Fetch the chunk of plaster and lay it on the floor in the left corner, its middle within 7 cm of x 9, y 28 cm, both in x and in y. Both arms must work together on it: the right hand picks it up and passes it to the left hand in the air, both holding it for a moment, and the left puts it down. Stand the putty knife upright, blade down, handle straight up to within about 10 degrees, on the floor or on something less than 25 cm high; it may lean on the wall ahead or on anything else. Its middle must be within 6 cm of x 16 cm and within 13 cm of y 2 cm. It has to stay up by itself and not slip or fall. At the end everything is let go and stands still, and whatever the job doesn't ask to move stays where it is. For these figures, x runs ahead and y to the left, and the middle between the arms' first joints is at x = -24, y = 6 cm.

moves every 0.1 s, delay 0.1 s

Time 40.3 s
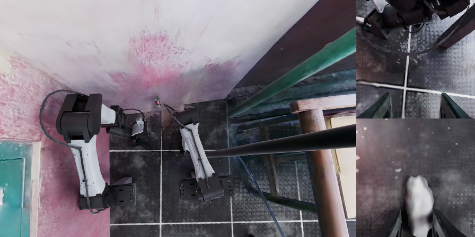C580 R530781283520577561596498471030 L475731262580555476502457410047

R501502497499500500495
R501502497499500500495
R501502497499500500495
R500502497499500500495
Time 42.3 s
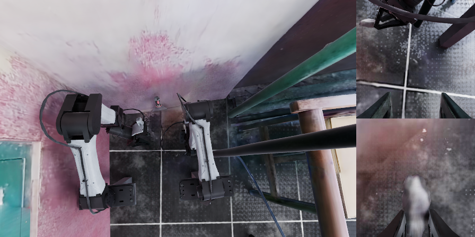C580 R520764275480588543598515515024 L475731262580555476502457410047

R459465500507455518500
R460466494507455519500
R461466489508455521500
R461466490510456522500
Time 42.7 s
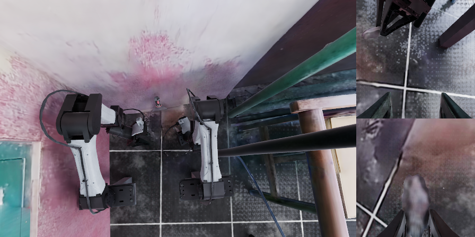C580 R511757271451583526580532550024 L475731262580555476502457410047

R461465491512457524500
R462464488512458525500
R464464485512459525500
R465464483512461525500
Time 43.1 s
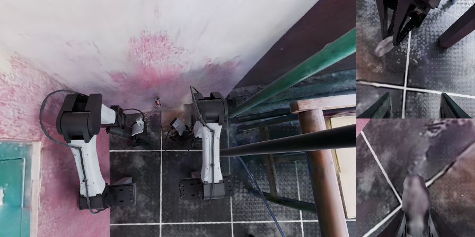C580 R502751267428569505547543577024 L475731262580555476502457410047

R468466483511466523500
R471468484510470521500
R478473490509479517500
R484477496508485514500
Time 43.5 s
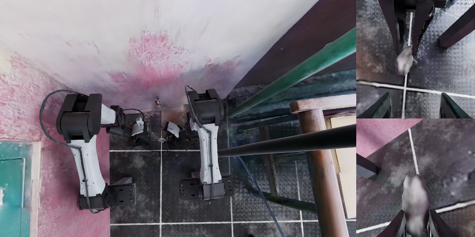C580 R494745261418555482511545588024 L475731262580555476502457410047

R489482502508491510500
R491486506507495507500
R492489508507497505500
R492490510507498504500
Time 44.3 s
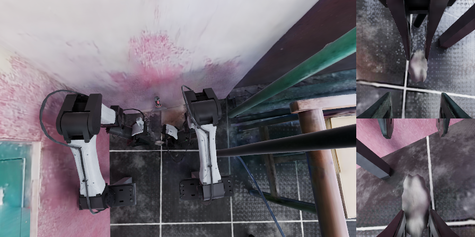C580 R491741259416548476498543590024 L475731262580555476502457410047

R498497505503500501500
R499500503
hold
hold
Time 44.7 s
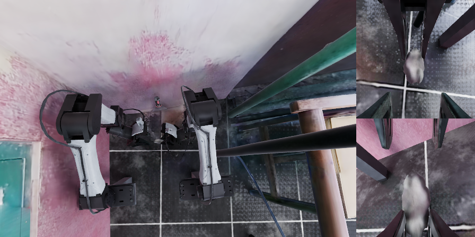C580 R490740261415548477497539592024 L475731262580555476502457410047

hold
hold
hold
hold
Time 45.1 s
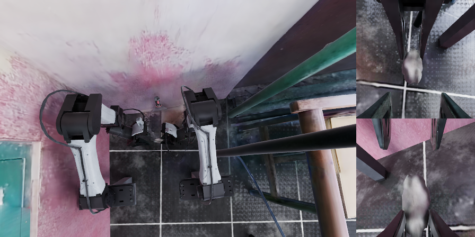C580 R490740261415548477497538592024 L475731262580555476502457410047

L505504498
L511507497
L519513494
L526517492
L524514493500500499495
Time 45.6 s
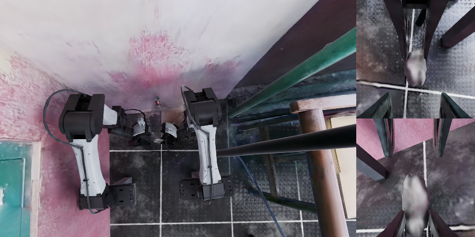C580 R490740261415548477497539592024 L477734262579557476503457410047

L519510498501499498495
L511503503501498498495
L508500504501498498495
L506499502500498498495
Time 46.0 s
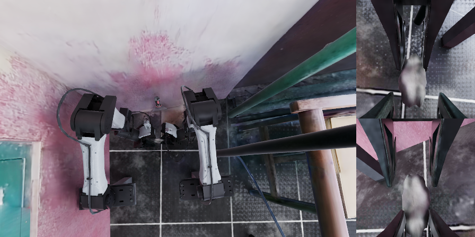C580 R490740261415548477497539592024 L481737260578558475503457410041

L505498500500499497495
L505498498500500497495
L505497497500500497495
L504498497500500498495
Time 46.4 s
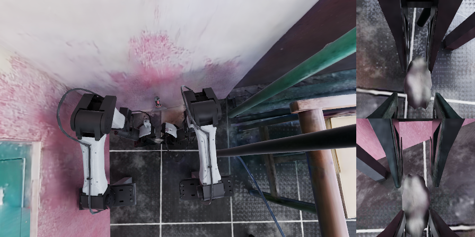C580 R490740261415548477497539592024 L482738261579557477504458409034

L503499497499500499495
L502499499500500499495
L501500500500500500495
L500500500500500500495
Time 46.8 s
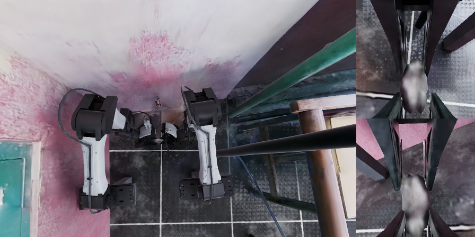C580 R490740261415548477497539592024 L483737260580556477504458410027

L500500499500501500495
L500500499499501500495
L500500499499501500495
L500500499499500500495
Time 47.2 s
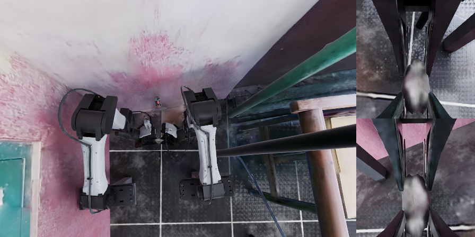C580 R490740261415548477497539592024 L483737261580556477504458409024

L500500499500500500508
hold
hold
hold
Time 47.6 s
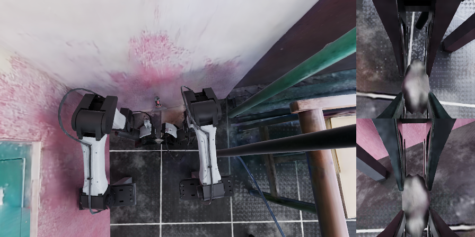C580 R490740261415548477497539592024 L483737261580556477504458410023

hold
R500500500500500500522
R500500500500500500522
R500500500500500500513
hold
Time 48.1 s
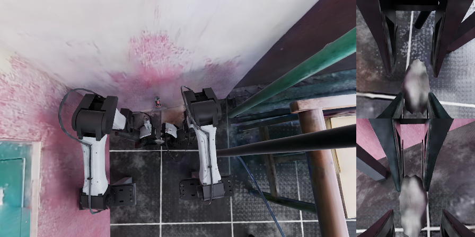C580 R490740261415548477497539592045 L483737260580556476503457410023

L500500502
hold
R504498501 L497498503
R508495502 L495496503
R517490505 L488492505
R525486507 L482487506
R525487508 L472486512500494504500
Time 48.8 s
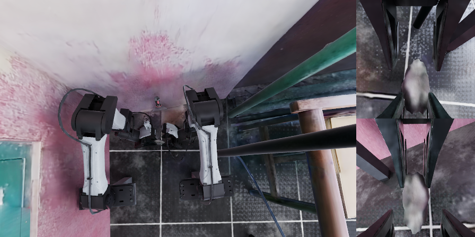C580 R493739261415547477497540592045 L482737259580555476503457410023

R520489503 L467487516500489507500
R511493495498497499500 L467494519501483512500
R506496492498497499500 L468502520500478515500
R504498494498498499500 L469512524501471519500
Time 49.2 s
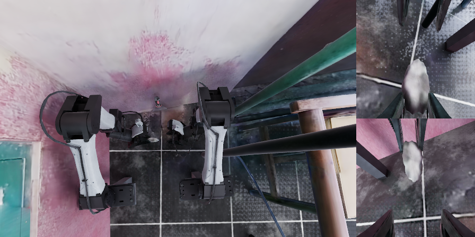C580 R498736264415547478498539592045 L473734262580559487519455413023

R503499497 L467518531502466522500
R503500498 L465522538504461524500
R503500499 L462523546506457525500
R502500499 L460523551509454524500
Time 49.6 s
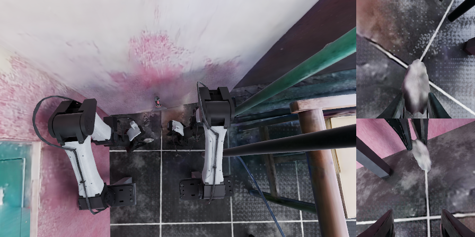C580 R498735263415547477497540592045 L468739261570571503548455425023

L459523550509453523500
L459524545510451522500
L459521542511451521500
L459518543514450520500
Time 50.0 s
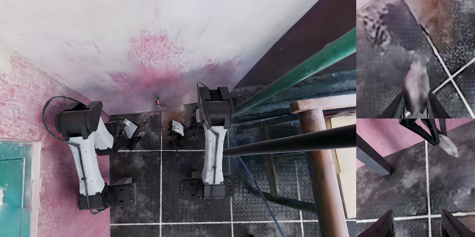C580 R498735262415548476497540591045 L460749268547584527582470452023

L457513545516449519500
L456510545519448519500
L455508545522448518500
L455507541524448517500
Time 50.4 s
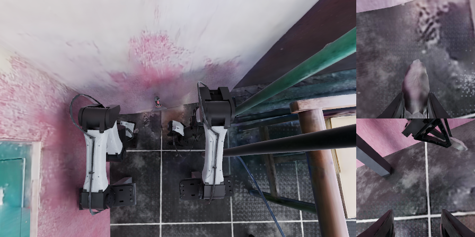C580 R498735263415548476497540592045 L452758273516588544599488488023

L454506536525447517500
L454506531527448516500
L455505528528449516500
L456507521527452515500
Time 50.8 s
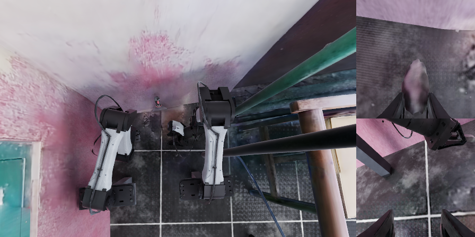C580 R498735263415548476497540592045 L444766280482580557596501528023

L458508515525455514500
L464513508520465512500
L469517501515473511500
L475513497510481509500
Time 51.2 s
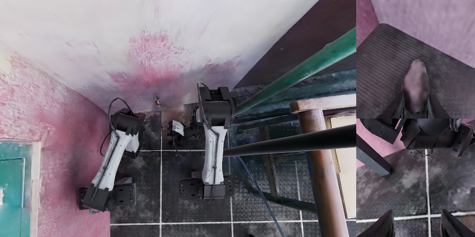C580 R498735263415548476497540592045 L437774286456566561581500558023

L481507497507487508500
L485499498505490507500
L487496497503492506500
L488494497503493506500
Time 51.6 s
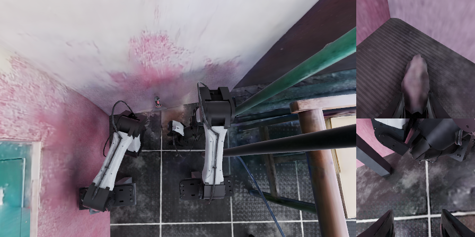C580 R498735263415548476497540592045 L435779286449562560576499565023

L489493497503494506500
L489492498503494506500
L489492499503495506500
L490493500503495505500
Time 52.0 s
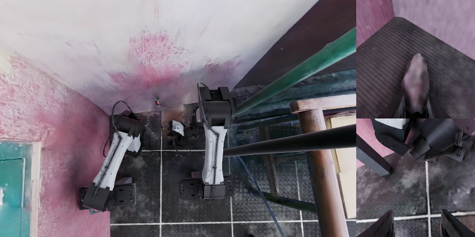C580 R498735263415548476497540592045 L434779285447562558575501566023

L493493500503496504500
L495495501503497503500
L497496502502498501500
L499498502
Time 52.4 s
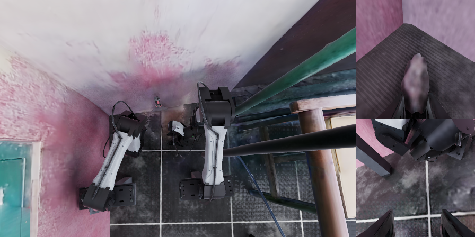C580 R498735263415548476497540592045 L432778285443559558572502569023

L500498502
L501499502
L501499502
L501499502
L501499502
L501499502
hold
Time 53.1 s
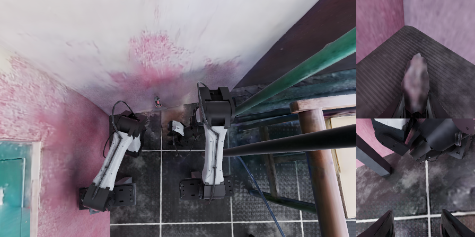C580 R498735263415548476497540592045 L432777285443558558572502569023

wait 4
L501500501
L501500502500501500524
L502500502500501500524
L501500501500501500514
hold
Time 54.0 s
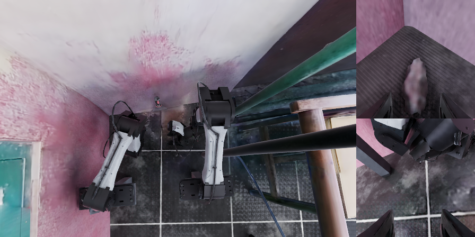C580 R498735263415548476497540592045 L432777285443558558572502569046

hold
hold
L501494500
L501487500
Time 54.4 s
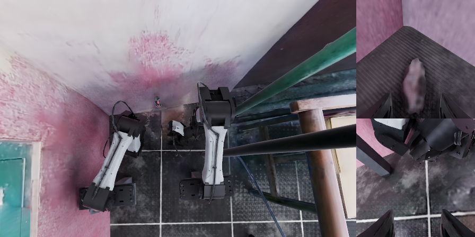C580 R498735263415548476497540592045 L432777285443558558572501569046

L503470498
L507454500
L511446502503500499500
L513446502505499499500
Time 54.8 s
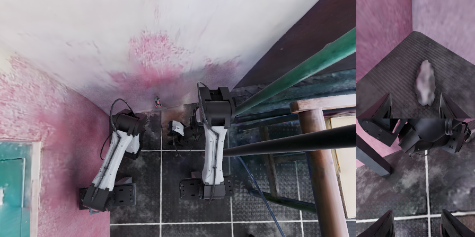C580 R498735263415548476497540592045 L432769282443560556573505568046

L509460501505498499500
L504472497503497500500
L499487496502496501500
L497493496501497502500
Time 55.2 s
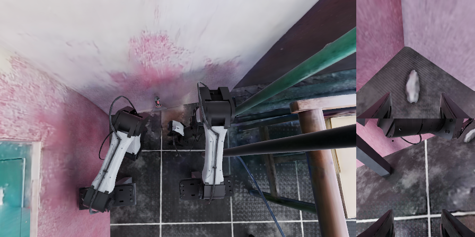C580 R498735263415548476497540592045 L436756283446559559574501567046

L497496497501497502500
L497497498500497502500
L497497498500497502500
L497497498500498502500
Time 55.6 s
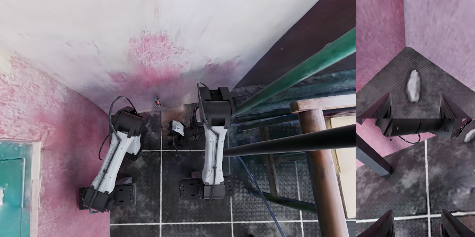C580 R498735263415548476497540592045 L436756282445559559573501568046

L498496499
L499497500
L499498500
hold
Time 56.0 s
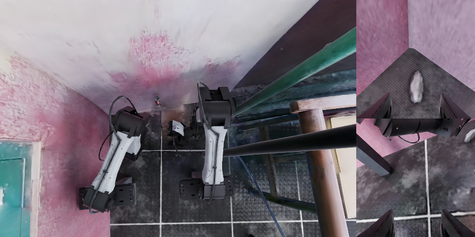C580 R498735263415548476497540592045 L435755282443558558572502569046

hold
hold
hold
hold
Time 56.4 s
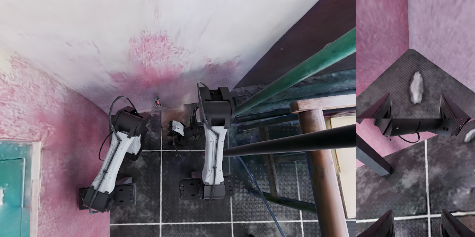C580 R498735263415548476497540592045 L435755282443558558572502569046

hold
hold
hold
hold
